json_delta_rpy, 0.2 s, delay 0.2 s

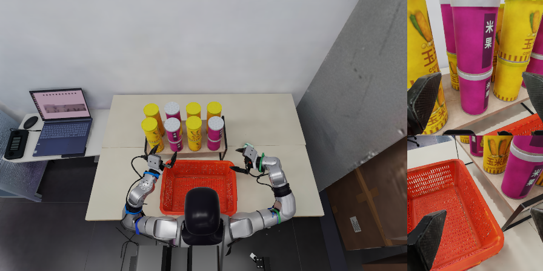R 286 -146 249, 36 82 -46, 91 -40 -1, 82. L 321 155 287, 92 -39 0, -39 -92 -2, 82. Camera -129 11 1174, 50 -2 -86, -3 -100 1

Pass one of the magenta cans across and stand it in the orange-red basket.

{"right": {"position": {"x": -1.0, "y": 4.4, "z": 0.2}, "rotation": {"roll": 0.0, "pitch": 0.1, "yaw": 0.9}}, "left": {"position": {"x": 1.7, "y": -5.5, "z": 1.2}, "rotation": {"roll": 0.0, "pitch": -0.1, "yaw": 0.1}}}
